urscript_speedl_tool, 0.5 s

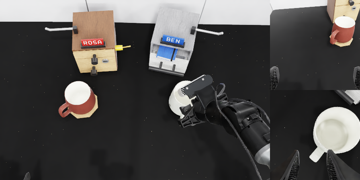R 151 743 274, -31 85 42, 84 4 54, 34. L -303 683 79, 4 49 87, 100 4 -7, 100. Camera 884, 0 92 40, 100 0 0

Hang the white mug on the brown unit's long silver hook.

speedl(in_tool([-0.003, 0.005, 0.032, 0.01, -0.05, 0.00]), a=5) # right
rq_move(170) # right
speedl(in_tool([0.000, 0.000, 0.000, 0.00, 0.00, 0.00]), a=5) # left
rq_move(0) # left
